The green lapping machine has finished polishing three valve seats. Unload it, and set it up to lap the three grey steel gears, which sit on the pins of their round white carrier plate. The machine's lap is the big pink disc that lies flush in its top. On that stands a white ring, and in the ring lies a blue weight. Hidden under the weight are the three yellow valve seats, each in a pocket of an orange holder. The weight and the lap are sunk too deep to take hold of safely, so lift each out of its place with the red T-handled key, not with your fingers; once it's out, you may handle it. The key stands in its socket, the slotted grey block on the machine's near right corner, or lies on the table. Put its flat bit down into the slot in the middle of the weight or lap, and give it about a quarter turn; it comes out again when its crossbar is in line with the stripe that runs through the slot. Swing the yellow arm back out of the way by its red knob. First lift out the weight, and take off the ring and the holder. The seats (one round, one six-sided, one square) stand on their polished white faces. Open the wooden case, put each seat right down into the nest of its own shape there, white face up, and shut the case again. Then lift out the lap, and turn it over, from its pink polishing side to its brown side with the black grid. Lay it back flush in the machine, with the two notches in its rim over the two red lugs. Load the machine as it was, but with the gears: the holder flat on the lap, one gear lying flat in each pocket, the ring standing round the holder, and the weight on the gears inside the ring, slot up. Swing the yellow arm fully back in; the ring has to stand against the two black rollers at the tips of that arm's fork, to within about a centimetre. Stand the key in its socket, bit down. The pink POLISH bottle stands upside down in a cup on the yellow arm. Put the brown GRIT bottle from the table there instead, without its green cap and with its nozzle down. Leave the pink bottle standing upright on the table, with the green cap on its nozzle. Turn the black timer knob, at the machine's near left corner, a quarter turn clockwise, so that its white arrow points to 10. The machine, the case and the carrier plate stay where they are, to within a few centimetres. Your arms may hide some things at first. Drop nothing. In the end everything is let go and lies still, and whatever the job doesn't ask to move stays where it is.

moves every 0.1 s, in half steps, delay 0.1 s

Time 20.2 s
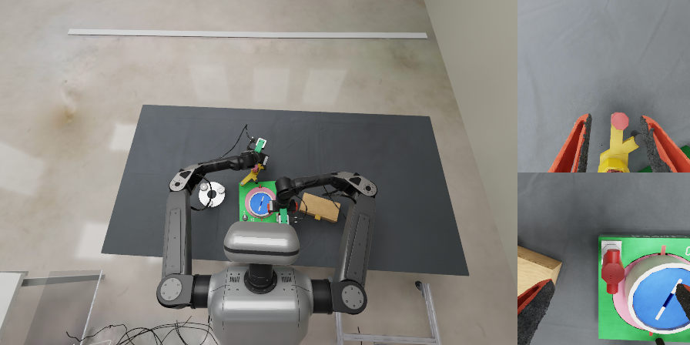C569 R525765305502599484400501496098 L503771378524582552590501456040

hold
hold
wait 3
R502508501500500500460
R505516503500502500460
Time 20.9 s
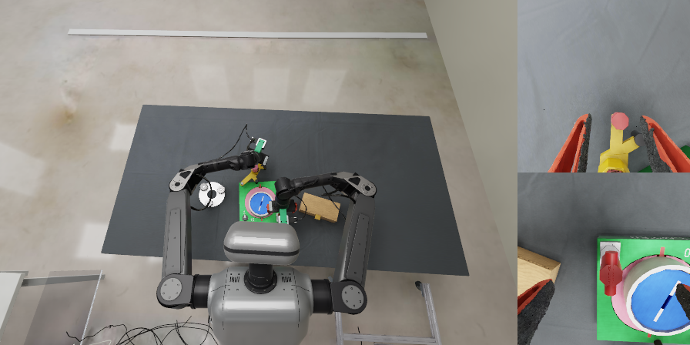C569 R525766305502599483400501495084 L503771378524582552590501456040

R505520503500502500460
R507522502500502500480
R507522502500502500492
R507522502
